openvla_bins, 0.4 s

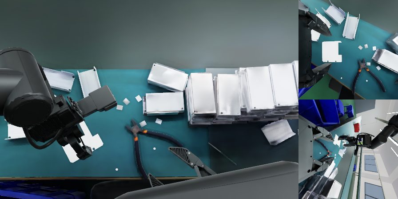R 29 138 706, -76 -53 39, 62 -76 18, 69. L -186 87 816, 0 23 97, 49 85 -20, 107. Camera 836, 0 -22 -97

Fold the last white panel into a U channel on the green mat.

128 128 128 128 128 128 164 127 135 128 128 128 124 253
